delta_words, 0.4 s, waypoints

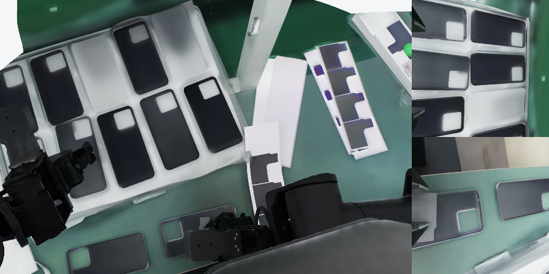R 14 813 -30, -46 88 -4, -7 1 100, 38. L -265 696 124, -17 87 46, 93 0 36, 88. Camera 865, 0 97 23, 100 0 0

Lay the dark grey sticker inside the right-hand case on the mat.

R left 23 down 16 away 2 tipaway 1 ccw 9 close 4 L right 0
